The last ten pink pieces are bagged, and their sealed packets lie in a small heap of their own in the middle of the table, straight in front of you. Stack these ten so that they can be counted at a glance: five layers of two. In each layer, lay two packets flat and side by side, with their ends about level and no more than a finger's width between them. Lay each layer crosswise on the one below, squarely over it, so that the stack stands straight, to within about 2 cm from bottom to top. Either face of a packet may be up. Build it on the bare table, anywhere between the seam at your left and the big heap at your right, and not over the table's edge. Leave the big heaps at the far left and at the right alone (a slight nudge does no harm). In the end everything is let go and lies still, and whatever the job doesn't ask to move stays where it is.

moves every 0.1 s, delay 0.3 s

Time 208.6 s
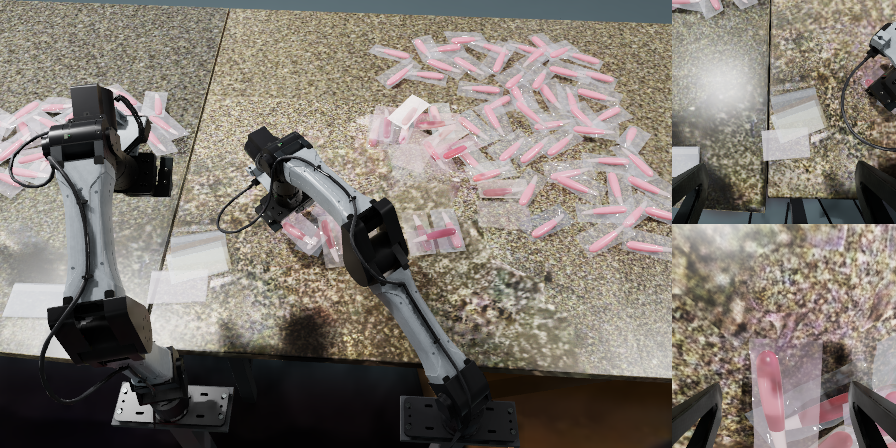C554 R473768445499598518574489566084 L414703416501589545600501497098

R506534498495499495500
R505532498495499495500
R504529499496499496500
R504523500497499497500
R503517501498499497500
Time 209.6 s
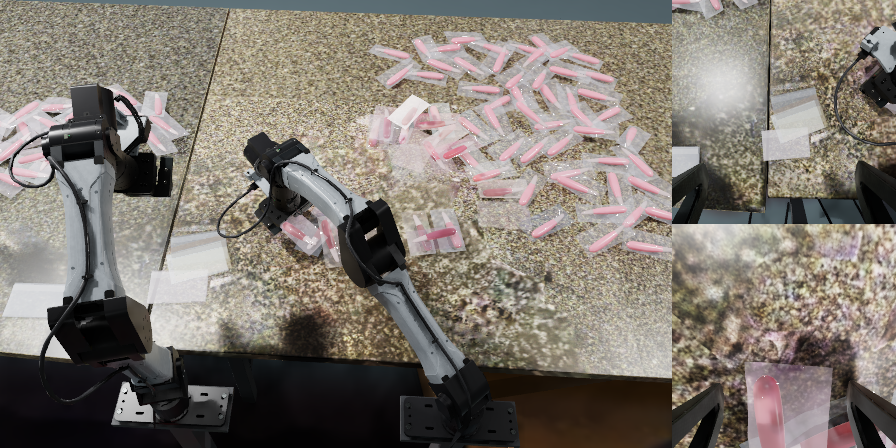C554 R472773447499598518573488567080 L414703416501589545600501497098

R502504500499500499490
R502504500499500499490
R501504500499500499490
R500497499500500500490
R499491499500500500490
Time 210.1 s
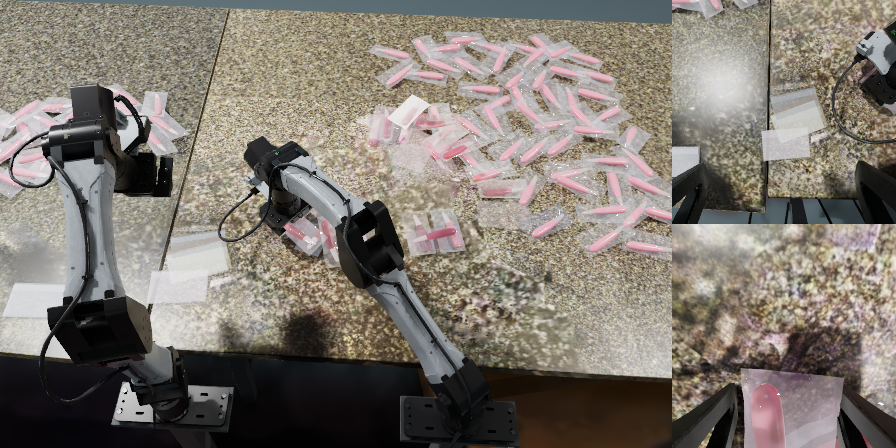C554 R472776447501599516572488568062 L414703416501589545600501497098

R500483499503500502490
R499474502507500505495
R502461501508500506495
R504448501507500505495
R505438502507500506505
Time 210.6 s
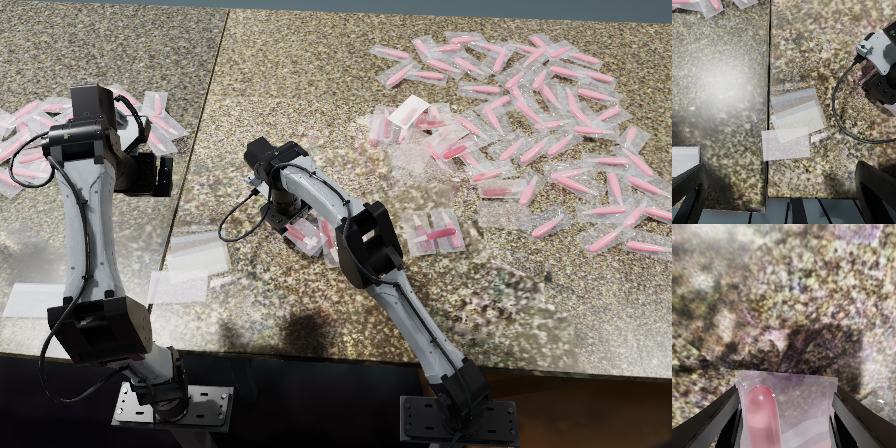C554 R473776446501599516572488568055 L414703416501589545600501497098

R506432503508500506500
R503441505508501507500
R500452507508501506500
R499463506506501506500
R499469504505500505500
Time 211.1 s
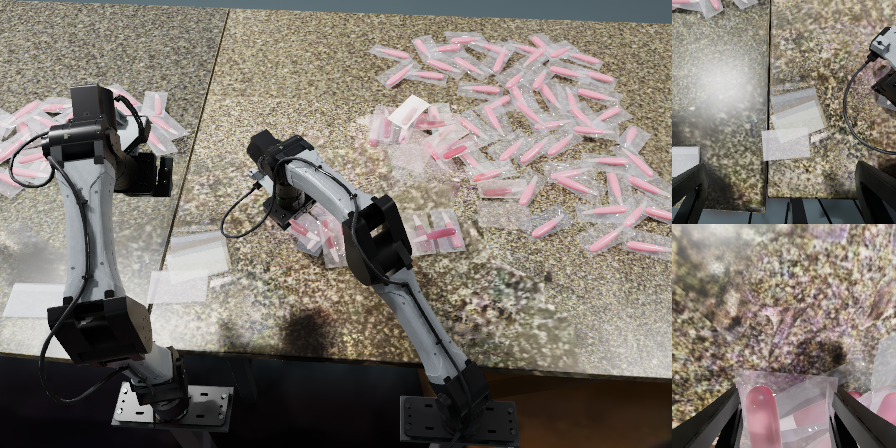C554 R475767445500598519572487569055 L414703416501589545600501497098

R499470504505500505500
R499470503505500505500
R499472503505501504500
R499479502503500504500
R499491501
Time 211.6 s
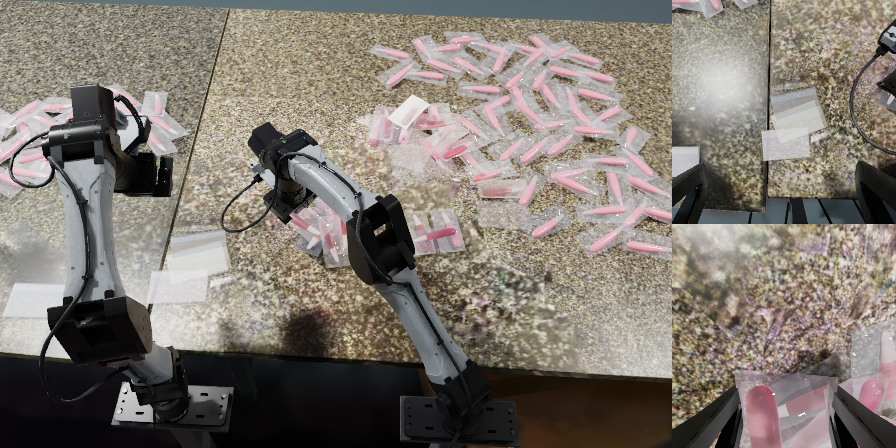C554 R475763446498598521572487568055 L414703416501589545600501497098

hold
R499503499
R498503499
R498503499
R498503499
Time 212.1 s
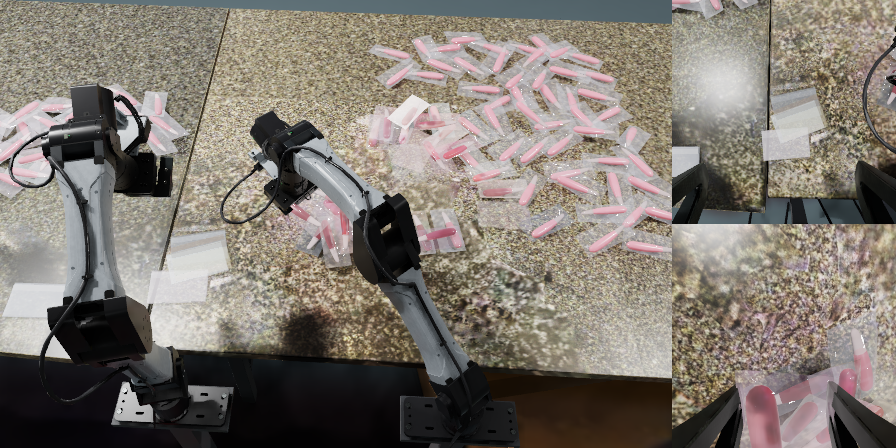C554 R475756447495597525573486567055 L414703416501589545600501497098

R498502499
R499503499
R499503499
R500504499
R500504499
R500504499
R500503499
R500503499
R500503499
R500503500
R501503500
R514503501499495500500
R527503502498489501500
R541500502497484502500
R546487504498481504500
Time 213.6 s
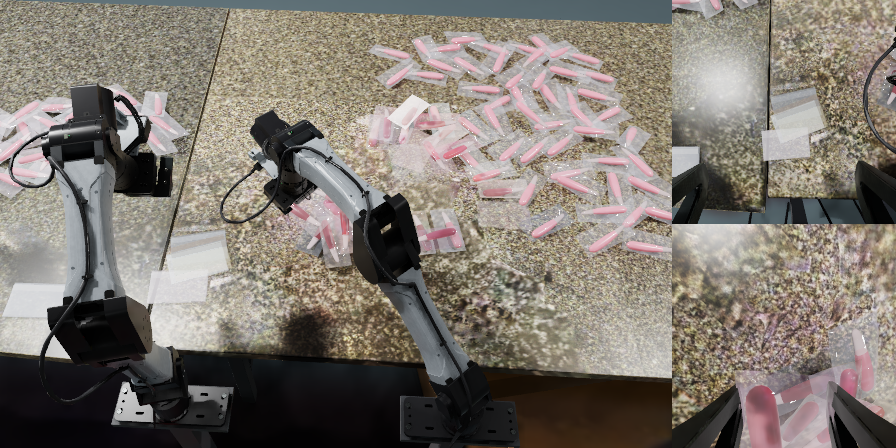C554 R475756447494597525572487568055 L414703416501589545600501497098

R534480503500482505500
R530482500500480505500
R532488499499478505500
R527491497498479504500
R532491500499479504500
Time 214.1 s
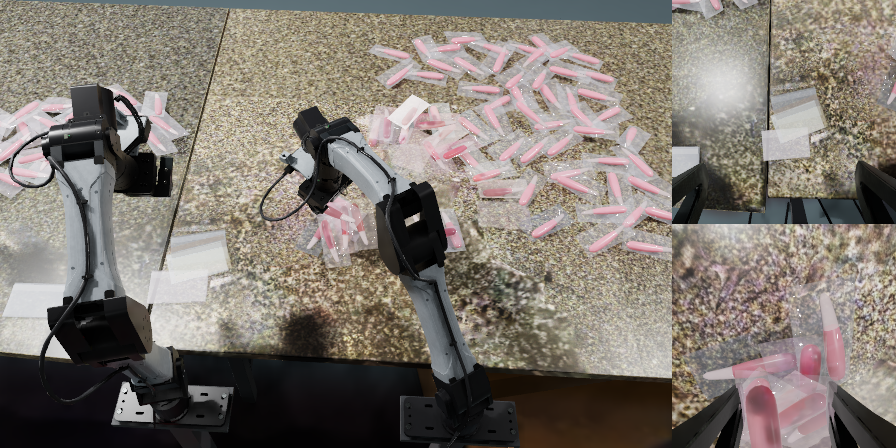C554 R492759449490598518561492579055 L414703416501589545600501497098

R536490498498478504500
R531489496498480504500
R533489498498480504500
R533488499499478505500
R526487502501480505500
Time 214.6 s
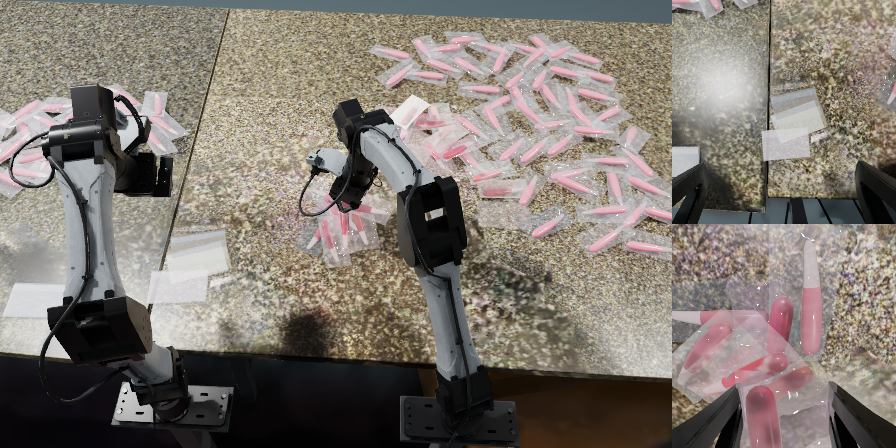C554 R508759450483598508540500592055 L414703416501589545600501497098

R529490506501480505500
R532495504499479504500
R528502505498480503500
R531510505498480502500
R533513504498478502500
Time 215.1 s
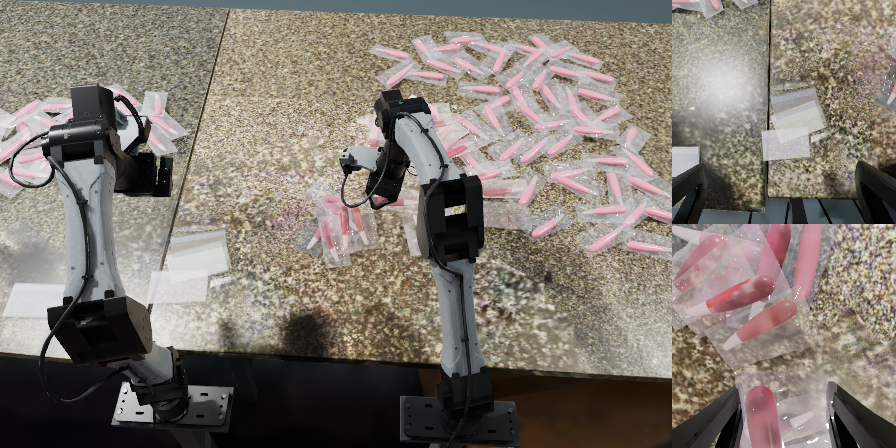C554 R521755450479598501522504598055 L414703416501589545600501497098

R526510503499481503500
R525515504500482502500
R522519503500484502500
R517520501500486502500
R511522500498491501500
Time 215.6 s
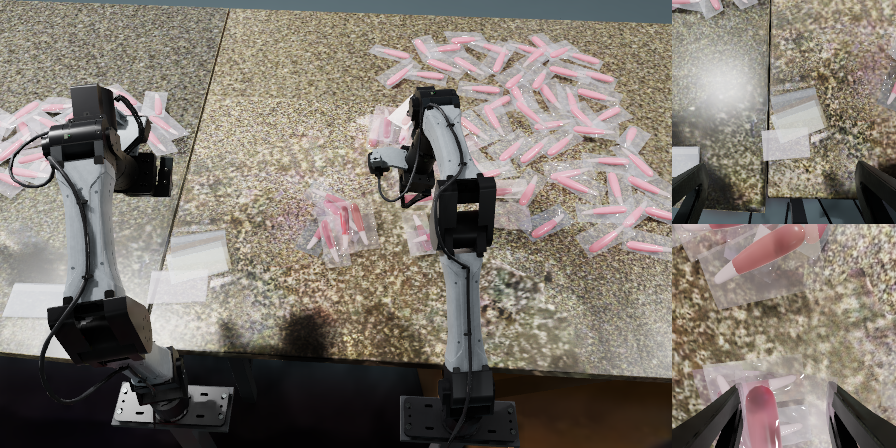C554 R535757451479597493500507600055 L414703416501589545600501497098

R505523498496494501500
R501527497495497500500
R501523497495498500500
R501518497497499500500
R501518496
